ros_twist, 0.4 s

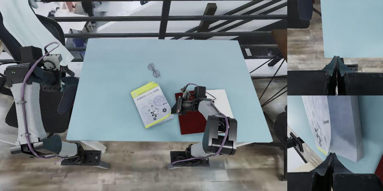R 255 -200 63, 27 73 -63, 6 -66 -75, 0. L 268 340 301, 45 -2 -89, -1 -100 2, 0. Camera -97 -36 957, 46 0 -89, 1 -100 1

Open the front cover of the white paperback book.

right_twist: {linear: {x: -0.041, y: 0.120, z: 0.145}, angular: {x: -0.01, y: -0.02, z: 0.00}}
right_gripper: {position: 0.000}
left_twist: {linear: {x: 0.000, y: 0.000, z: 0.000}, angular: {x: 0.00, y: 0.00, z: 0.00}}
left_gripper: {position: 0.000}
